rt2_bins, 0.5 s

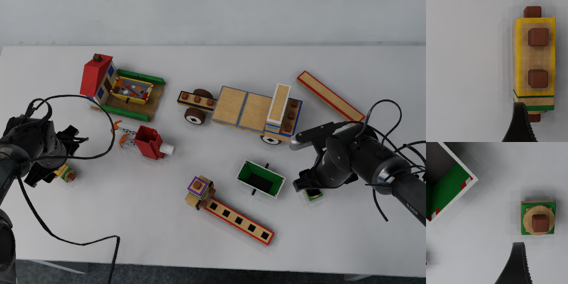R 256 -186 74, 4 1 -100, 35 -94 0, 50. L 309 386 71, 16 21 -96, 85 -52 3, 50. Camera 1 -6 849, 41 6 -91, 1 -100 -6

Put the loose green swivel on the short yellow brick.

0 128 130 119 125 136 129 128 125 133 122 127 131 135 129
